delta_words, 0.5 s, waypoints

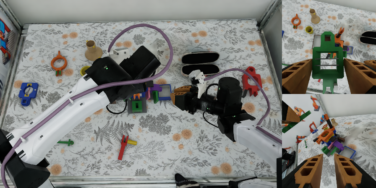R 112 701 321, -83 33 44, 55 44 71, 24. L -59 614 321, -9 85 51, 98 -2 20, 68. Camera 845, -1 91 42, 100 1 0

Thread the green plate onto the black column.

R near 1 tipaway 0 L right 28 down 6 away 46 tipnear 1 cw 8 tipleft 1 close 12
